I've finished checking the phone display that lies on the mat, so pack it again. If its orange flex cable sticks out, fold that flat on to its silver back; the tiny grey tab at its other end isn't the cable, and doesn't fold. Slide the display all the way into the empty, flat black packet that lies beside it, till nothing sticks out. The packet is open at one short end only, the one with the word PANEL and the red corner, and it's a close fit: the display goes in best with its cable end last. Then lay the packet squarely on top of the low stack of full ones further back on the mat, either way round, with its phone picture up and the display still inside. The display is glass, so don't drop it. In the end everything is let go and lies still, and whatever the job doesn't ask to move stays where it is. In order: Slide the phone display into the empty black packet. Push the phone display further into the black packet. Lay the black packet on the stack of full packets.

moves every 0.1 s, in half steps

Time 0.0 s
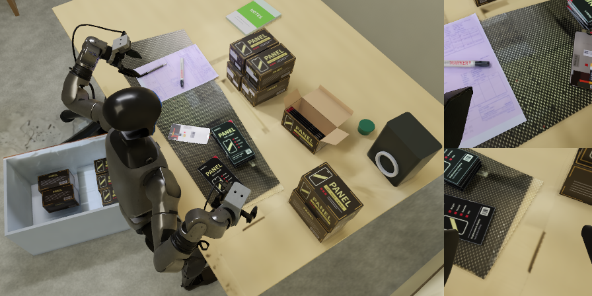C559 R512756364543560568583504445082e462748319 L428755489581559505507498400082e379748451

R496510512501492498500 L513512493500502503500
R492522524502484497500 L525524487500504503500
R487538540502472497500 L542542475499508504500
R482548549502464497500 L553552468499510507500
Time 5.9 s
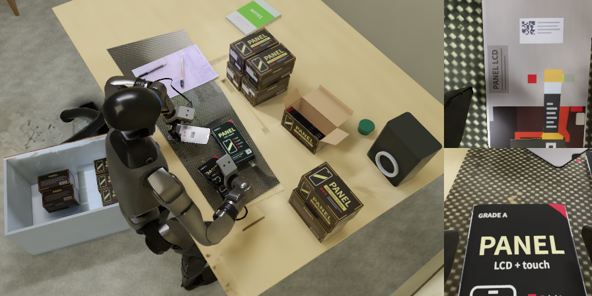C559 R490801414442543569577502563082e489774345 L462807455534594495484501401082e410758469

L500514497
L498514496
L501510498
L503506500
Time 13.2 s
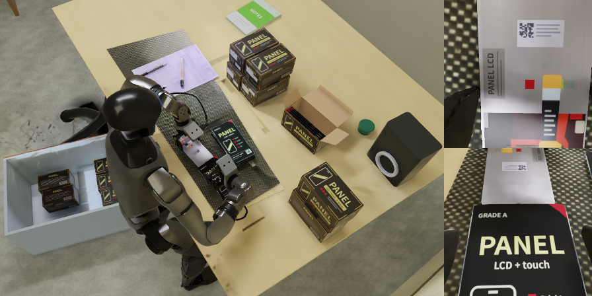C559 R490801414442543569577502563082e489774345 L469808440520595475424499435072e426758470

L503500492
L502500497
hold
hold
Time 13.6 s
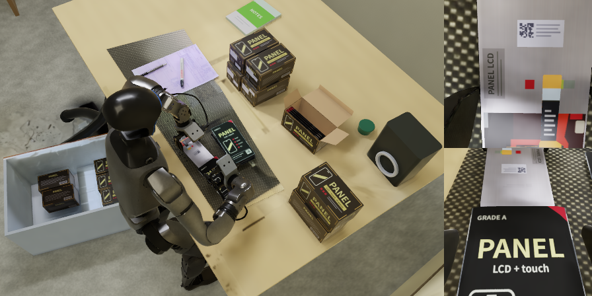C559 R490801414442543569577502563082e489774345 L470808439520595475424499435072e427758470

hold
R509500489494500495460
R518498476487502490460
R532498459476500482460
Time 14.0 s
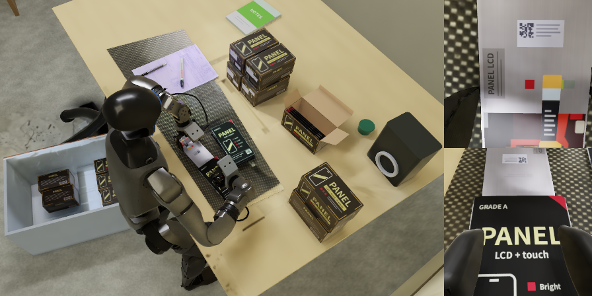C559 R492801411444549567578503563044e490772344 L470808439520595475424499435072e427758470

R541494451471500475477
R546496444468500473489
R547496443468502473500
R549496444468502473500
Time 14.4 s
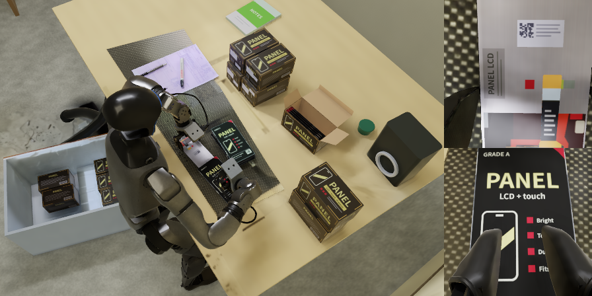C559 R499801402453568555578503563027e492764340 L470808439520595475424499435072e427758470

R551496444466502471500
R550496445468502473500e511446489
R545498449471502475500e509450489
R532502459476500482500
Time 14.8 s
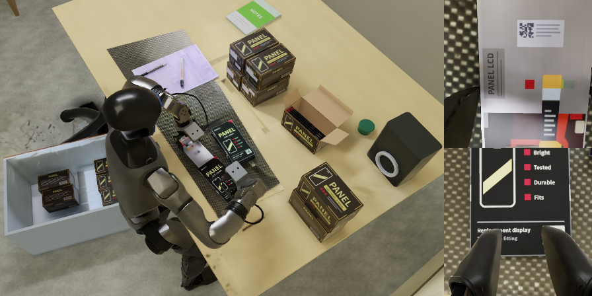C559 R507800392465584541578503562027e494756338 L470808439520595475424499435072e427758470

R521512473484500488500
R522518479489502489500
R522520479492502491500
R519518482493502492500
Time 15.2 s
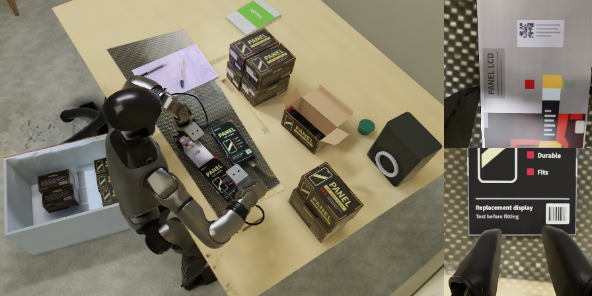C559 R509803389469588536578502563027e494754338 L470808439520595475424499435072e427758470

R515516484492502494500e503488500
R514514485494502495500e503488500
R512514484494502495500
R510514487
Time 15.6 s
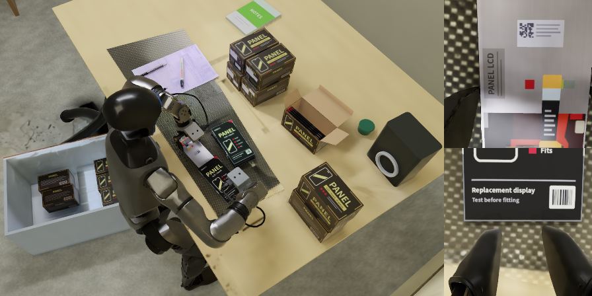C559 R511805387471590533578502563027e494753338 L470808439520595475424499435072e427758470

R511510489495502496500
R510508490495502496500
R508504493
R508502496
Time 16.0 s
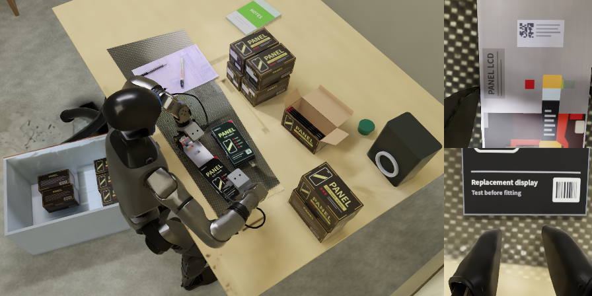C559 R511806386471590532578503563027e494753338 L470808439520595475424499435072e427758470

R507502498
R507500498
R506500499
hold
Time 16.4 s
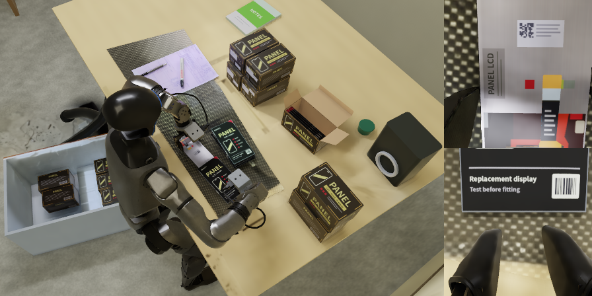C559 R512806386472591531578503562027e494753338 L470808439520595475424499435072e427758470

hold
hold
hold
R498504506
R496510512
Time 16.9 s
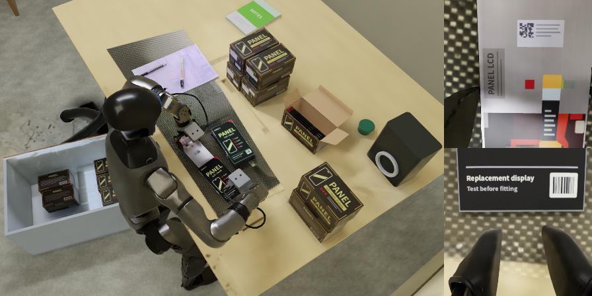C559 R512807386473591532579502562027e494754338 L470808439520595475424499435072e428758470

R493510512 L506500492
R491508508 L512500484
R493506502 L521500473
R494504501 L526500470
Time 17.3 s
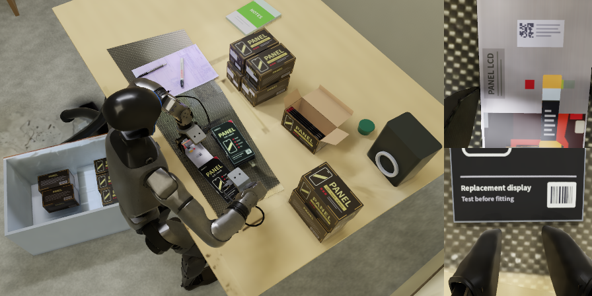C559 R512808388473591532579502562027e495755339 L472808435520594474423498436072e431760468

R497502500 L531500466
L532500469
R496502499 L520500480
R496502499 L518500484
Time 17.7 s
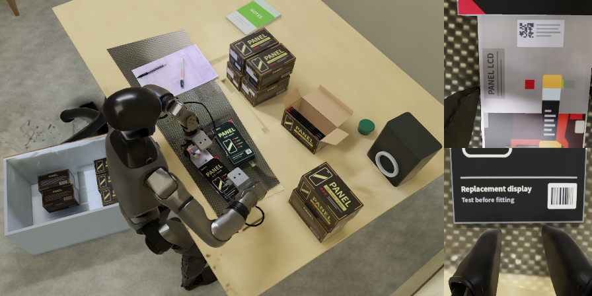C559 R511808388473591532578502562027e495755339 L477808430520595474424498436072e438763465

L518500484e526496490
L519500479e530494488
L508500486
L506502482
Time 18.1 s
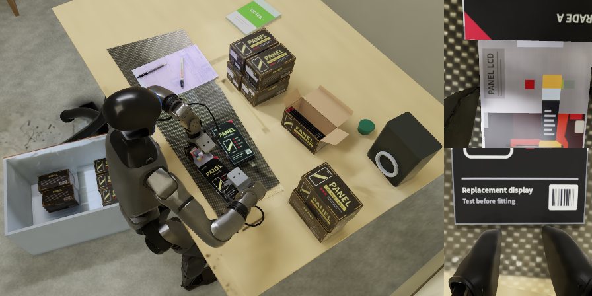C559 R511808388473591531578502562027e495755339 L479808428520595475424499435072e442763463

L510500487
Re503488500 L510500487
Re503488500 L509498492
L509498489e514486498
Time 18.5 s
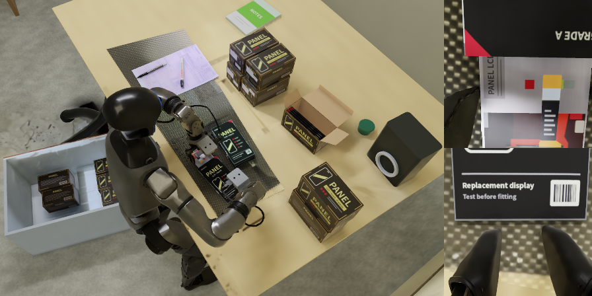C559 R511808387473591531578502562027e495754339 L481808426520595475424499435072e444763462

L509498489e516482499
L505500486
L503504487
L505500491
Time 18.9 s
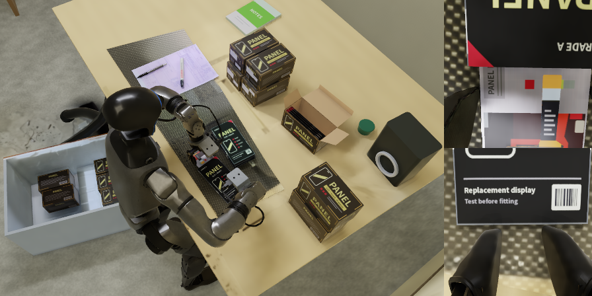C559 R511808388472591531578502562027e495754339 L482808424520595475424499435072e446762461

L502500497
L500500497
hold
hold
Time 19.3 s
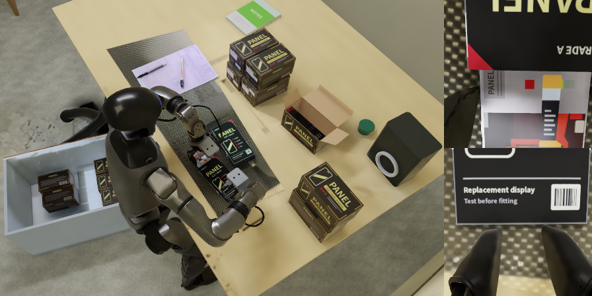C559 R511808388472591531578502562027e495753339 L482808424520595475424499435072e446761461

L500498497500500500514
L500498497500500500511
L491498508502500501509
L483500522503500502500
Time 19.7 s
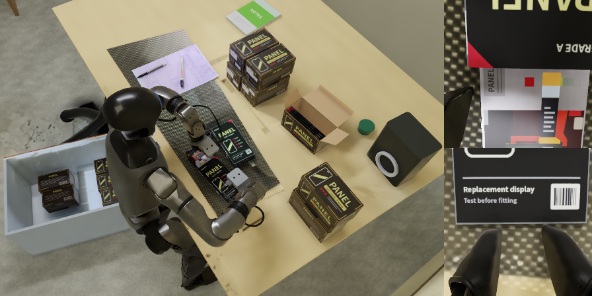C559 R511808388473591531578502562027e495753339 L482808425520595476425499434081e446761462

L470502535506502505500e479470527
L465502536508502506500e478466526
L465502529507502508500
L477504513
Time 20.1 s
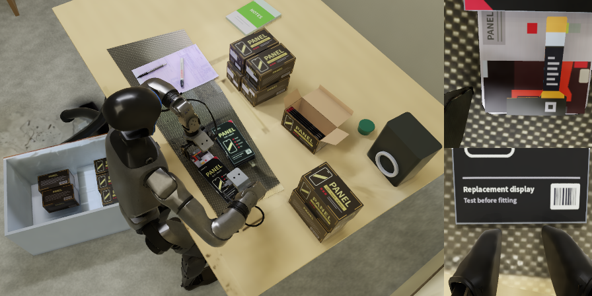C559 R511808388473591531578502562027e495753339 L476808431517597480425500434081e442757466

L485502513
L486502515503502502500
L485500519
L489500517e493478509
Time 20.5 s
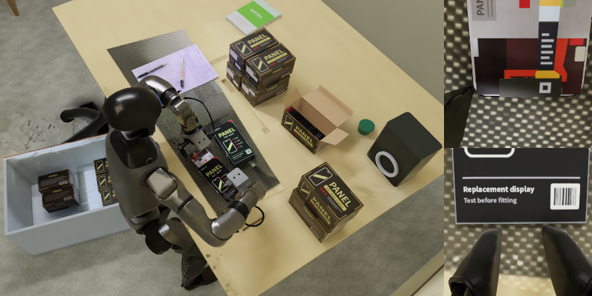C559 R511808388473591531578502562027e495753339 L474808434514597481424499435081e440755467

L492500517504500501500e494476508
L491502508
L488504506
L490502510
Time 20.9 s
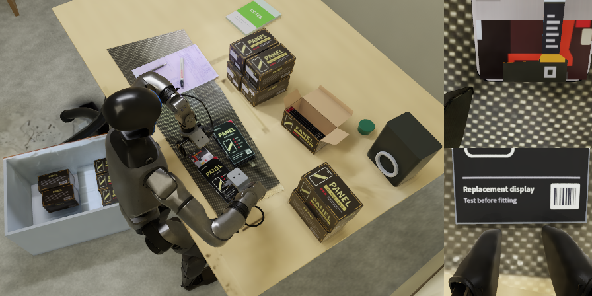C559 R511808388473591531578502562027e495753339 L472808436514597483424499435081e439752468

L491502511503500500500
L495502506
L499502504
L499502504
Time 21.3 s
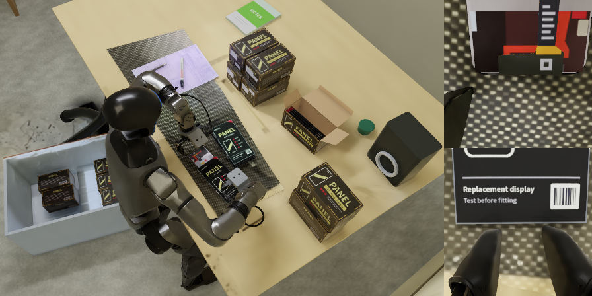C559 R511808388473591531578502562027e495753339 L471808436514598483424499435081e438752469

L499502504
L499502504
L499502504
L500502503
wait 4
L503502500499500502460
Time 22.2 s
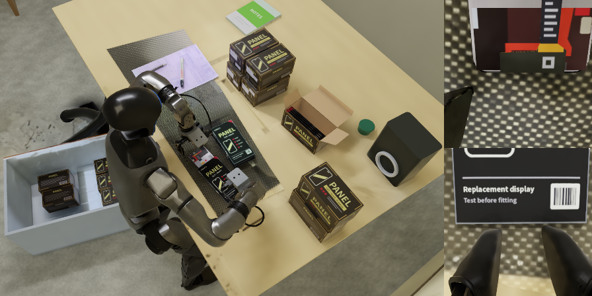C559 R511808388473591531578502562027e495753339 L471808436514598483424500435074e438752469

L506502499499502502460
L505502496500502500460
L508500493501502498477
L518498481497500498490
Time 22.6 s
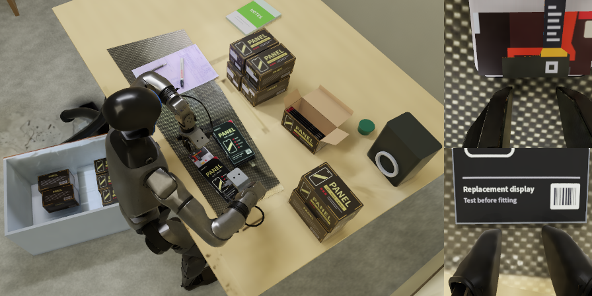C559 R511808388473591531578502562027e495753339 L472809436514598484423500436027e439752468

L526498470492500497500
L532498459489500494500
L534496456489500491500
L522498469491498495500
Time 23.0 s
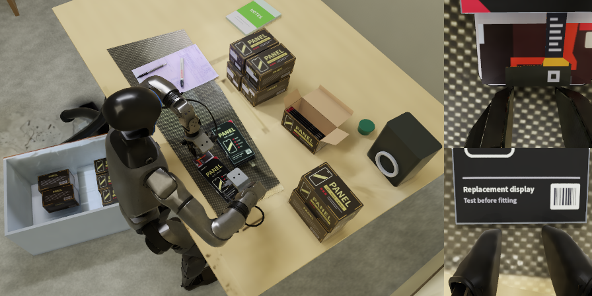C559 R511808388473591531578502562027e495753339 L477809430517596480423500436026e443755466

L519498472489498494500
L520496475488498493500e505500496
L522496472487500490500e506502495
L513498480491500495500
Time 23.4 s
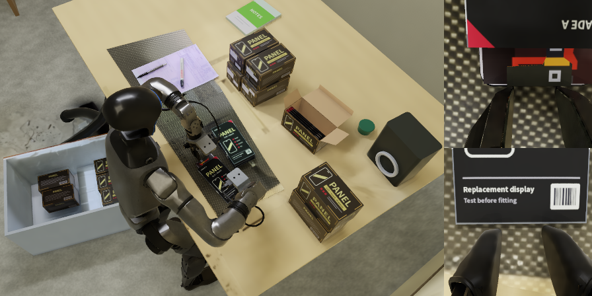C559 R511808388473591531578502562027e495753339 L481809427521595475424500435026e444756465

L512498481491500493500
L511498483491500493500
L512496481491500493500
L511498483491502493500
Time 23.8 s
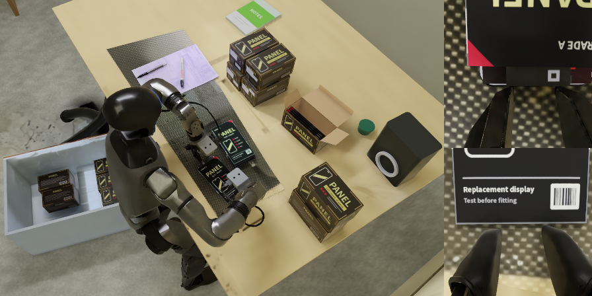C559 R511808388473591531578502562027e495753339 L482809424524593471424500435026e444756465

L511498483491502493500
L511498486492502494500
L508498486494500495500
L507498488492500497500
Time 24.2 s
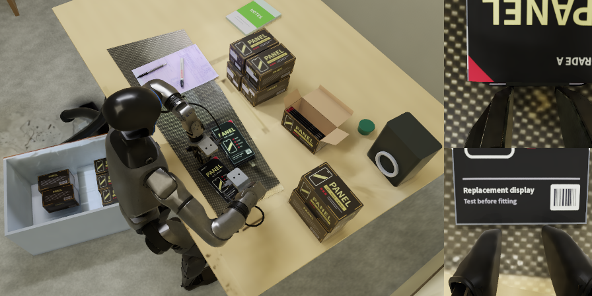C559 R511808388473591531578502562027e495753339 L484809422527591468424500435026e444757464

L505496491494500498500
L502498494
L501498496
L501498496
L501498496
L501498498
L500498497
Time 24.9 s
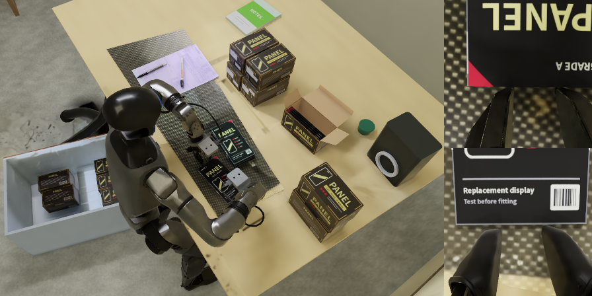C559 R511808388473591531578502562027e495753339 L484809422528590466424499435026e444758464

hold
hold
hold
R495498506 L506494492
R490498513 L511492486
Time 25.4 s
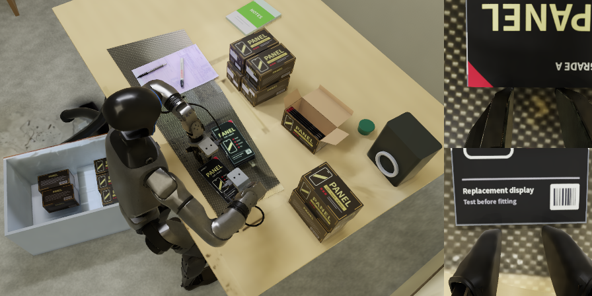C559 R511808388473591531579503561027e495753339 L484809422527590466424499435026e444758464

R488496516 L513490487
R486496517 L515488487
R485480516504494501500 L514474488
R485464516506494502500 L513458487496502495500
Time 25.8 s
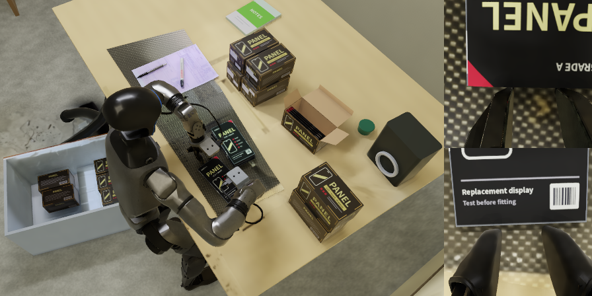C559 R512807388475593529580502560027e495752339 L484808422525592469424499435026e446757463

R487448520508494503500 L514440488495502494500
R486442525509494505500 L512434491495502494500
R491450544509498505500 L519442512494506495500
R493460558506500505500 L525452530494508495500
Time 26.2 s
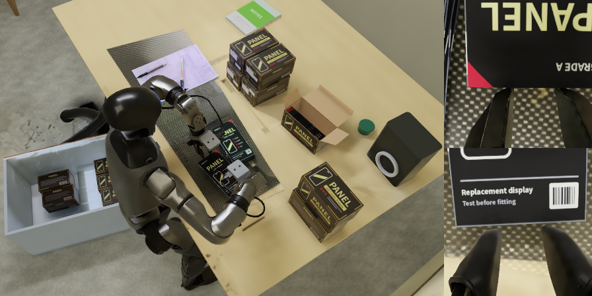C559 R512798391476592531581501559027e497749340 L485799425524592469424498435026e446752465

R498478572506504505500 L536470551493512492500
R498496572504506505500 L542482553492518491500
R498504562501508506500 L542486548493518489500
R497504563501508506500 L543488546496520489500
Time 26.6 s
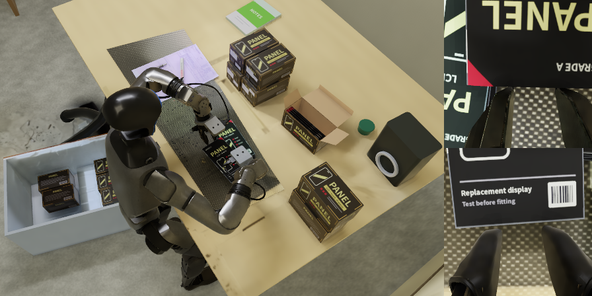C559 R515796402479592533585500553027e501753348 L489798437523592467422497438026e442746468

R496504568501506506500e523508556 L544488552496522489500
R497504566502506504500e519502553 L540488549497520490500
R495504565504504505500 L539488548497520490500
R493506568504504505500 L536488551498520493500
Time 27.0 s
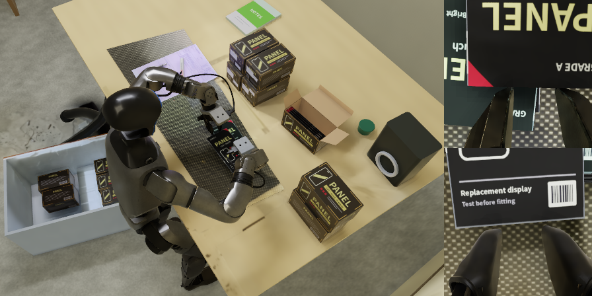C559 R517797411481592534588501547027e504753357 L494798448521591464417497444026e443746467

R498502572505502504500 L536490551498516493500
R502500570 L536490545498514493500
R500502556 L528492529498510493500
R499504547503494500500 L522494520498508493500
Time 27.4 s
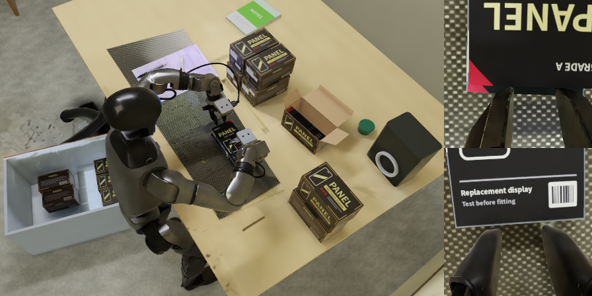C559 R519798419481592535590502543027e506755365 L498798458521591463415498448026e446747465

R495504536504492501500 L516498505496506495500
R492504529504492501500 L513504500498506496500
R489502524506492499500 L512504491498506496500
R488502521506492499500 L507502491498504496500
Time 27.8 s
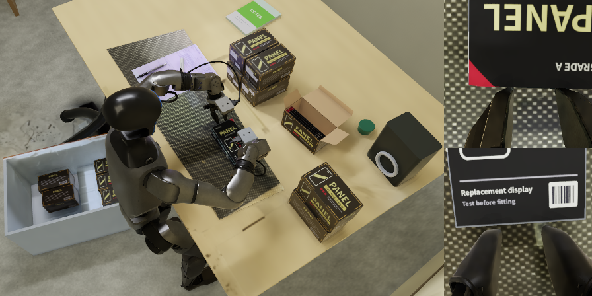C559 R520800421481592534590503543027e506755367 L498800459521590463414499448026e447749465

R491502515506492499500 L505502494
R490502510506490499500e502494501 L504502495
R494502505504492501500e502492497 L502500501
R493502499502492501500 L499502507
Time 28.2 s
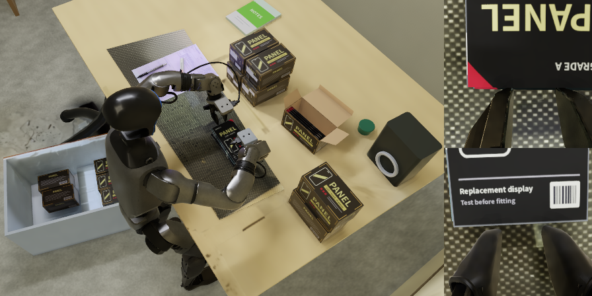C559 R519801421480592535589502545027e506755367 L498801459522590461413500450026e447749465

R496498502502494501500 L497502508
R500496500 L495500509
R502494497 L495500514
R504494495 L495498516
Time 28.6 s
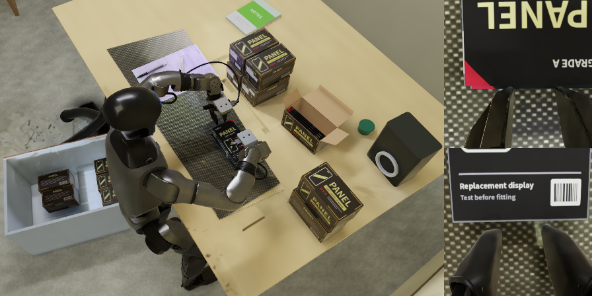C559 R520801420480592535589502546027e506755366 L498801459521589460412499452026e447750465

R503496492 L494498518
R502496494 L492496519
R502496497 L494496518
R499496502 L497498513
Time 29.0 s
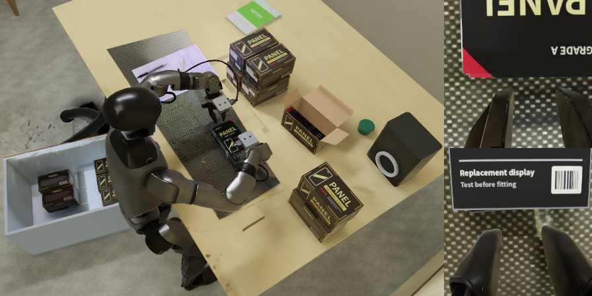C559 R520801418480592535588502547027e506754365 L497801461521589460412499452026e446750465

R499496504 L500498510
R498496503 L500498510
R499496504 L501498508
R499496504 L501498508
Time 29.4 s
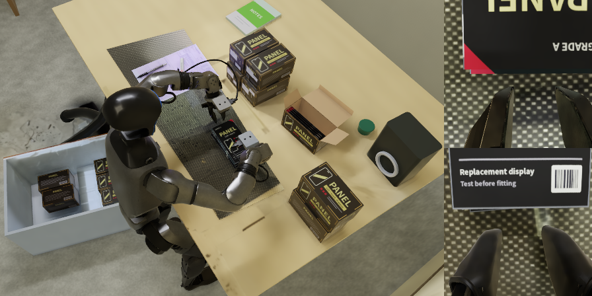C559 R521801418480592535588502547027e506754365 L497801461522589460413499451026e446750465

R498496503 L501498506
R498496503
hold
hold
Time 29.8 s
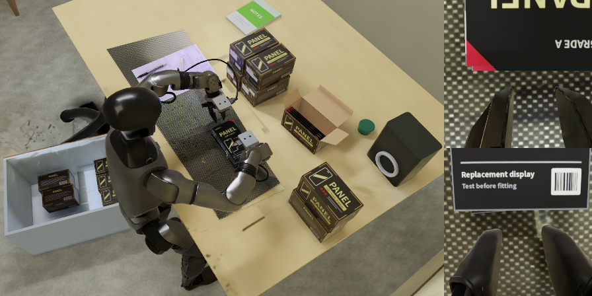C559 R520800419479591535588502547027e506754365 L497801462522589461413499451026e446750465

hold
hold
R500490497501500498540 L495490504500500500540
R499480492501500498540 L491480505500500500540
R499466482500500500540 L484466508500500500540
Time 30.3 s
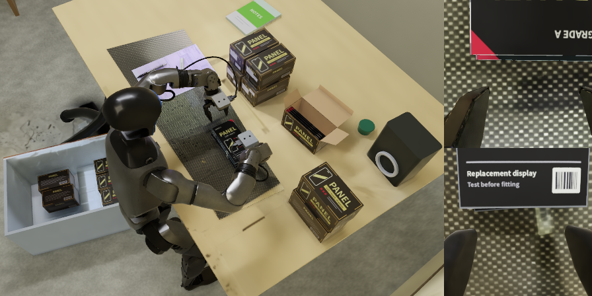C559 R520798418480591535588501547065e506753363 L496799464522590462414500450065e444748466

R498456476500500500523 L479458504499502502523
R497450475500500500511 L476452504497502500511
R496448476 L478452503
R497466485 L486468499
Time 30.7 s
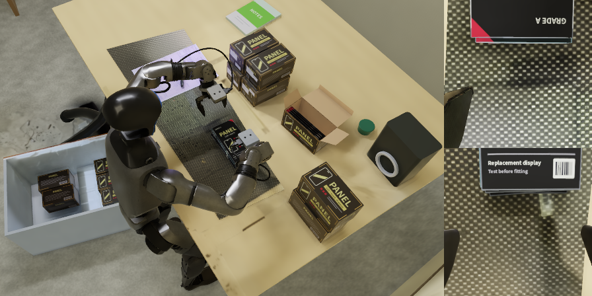C559 R520790413480591535588501547081e506749360 L492791466522590463413500450081e440743469

R498486493 L495484494
L501496493
L501496496
L502496497
L504496495
